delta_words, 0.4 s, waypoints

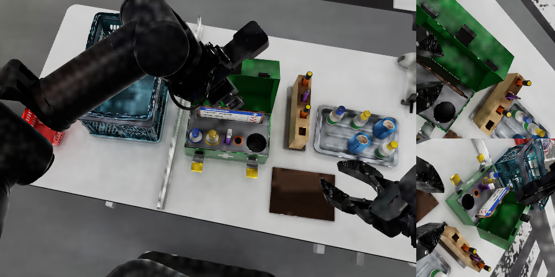R 262 691 159, -52 62 59, 75 0 66, 44. L 55 704 357, 33 90 27, 54 5 -84, 36. Camera 913, 0 94 33, 100 0 0

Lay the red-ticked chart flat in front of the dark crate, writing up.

R right 0 open 1 L left 12 down 15 near 11 tipnear 5 cw 33 tipleft 8 close 1
